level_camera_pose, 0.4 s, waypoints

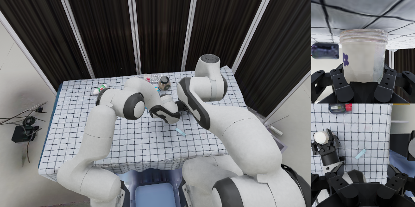R 199 805 529, 0 100 -2, 8 -2 -100, 85. L 251 1059 735, 89 25 39, -41 1 91, 57. Camera 1114, -1 82 57, 100 1 0
R550701382500600498508498400085 L563765434589525539459501591057

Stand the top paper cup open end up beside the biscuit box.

L561738433589525539461494592057
